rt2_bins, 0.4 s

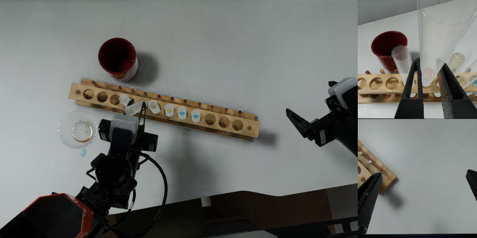R 313 -251 169, 70 33 -63, 42 -91 -1, 94. L 342 82 164, 91 -31 -25, -33 -94 -2, 17. Camera 178 23 935, 17 -2 -99, -12 -99 0

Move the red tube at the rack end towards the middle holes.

0 128 128 128 128 128 128 1 136 125 102 136 147 129 249
